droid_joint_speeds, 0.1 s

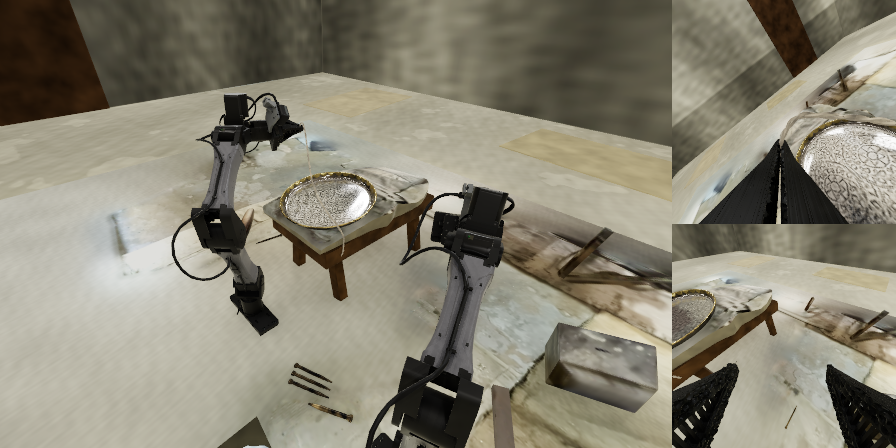R joints 21 76 91 -40 -12 -5, 353 -132 408, 75 52 -40, 56 -83 -1, 94. L joints 46 68 100 -41 65 43, 273 376 531, 94 -34 -7, -31 -75 -58, 3. Camera -287 -409 847, 55 62 -56, 74 -67 0

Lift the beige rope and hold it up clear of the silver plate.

[0.20, -0.03, -0.07, 0.29, -0.01, 0.06, 0.00, -0.30, -0.08, 0.18, -0.10, -0.37, 0.01, 1.00]
